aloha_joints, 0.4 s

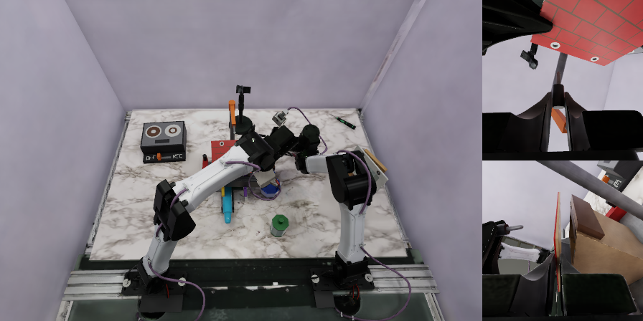R joints 13 124 69 66 -70 74, 408 -30 185, 11 99 7, 45 1 -89, 5. L joints -55 118 123 -73 -40 101, 377 9 272, 70 13 -71, -43 87 -26, 15. Camera -158 45 954, 56 -2 -83, -2 -100 2
[-0.957, 2.061, 2.153, -1.272, -0.691, 1.758, 0.18, 0.234, 2.164, 1.204, 1.157, -1.228, 1.283, 0.06]

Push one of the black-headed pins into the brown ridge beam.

[-0.957, 2.061, 2.153, -1.272, -0.691, 1.758, 0.00, 0.241, 2.203, 1.179, 1.212, -1.203, 1.291, 0.00]
